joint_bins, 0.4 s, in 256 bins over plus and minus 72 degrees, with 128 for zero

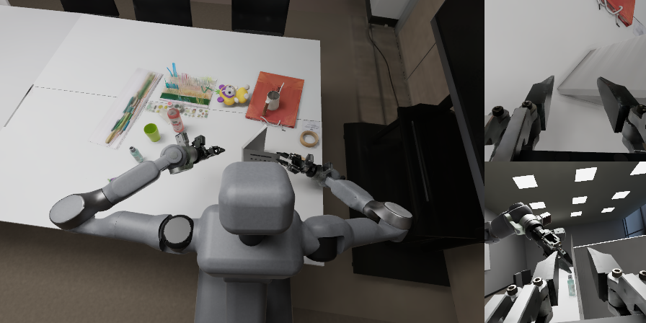R joints -31 25 -36 88 96 43 -74, 392 -128 219, 14 89 43, 99 -14 -2, 32. L joints 153 9 -122 -133 -153 16 -44, 420 137 197, 51 -48 -72, 6 -81 58, 44. Camera -155 27 1206, 46 1 -89, 3 -100 1

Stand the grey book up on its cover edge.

122 111 140 134 130 118 124 115 128 128 128 128 128 128 128 126
